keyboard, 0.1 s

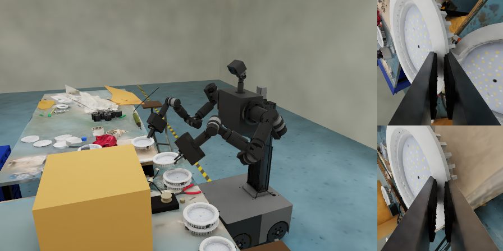R -274 758 1842, -42 72 -56, 43 70 57, 5. L -63 707 1399, -59 71 38, 60 70 -38, 5. Base. Head 0 34. Camera 828, 0 34 94, 100 0 0

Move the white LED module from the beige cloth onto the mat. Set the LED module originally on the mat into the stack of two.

R> a2 f1 w1 x5 L> d3 s7 x5
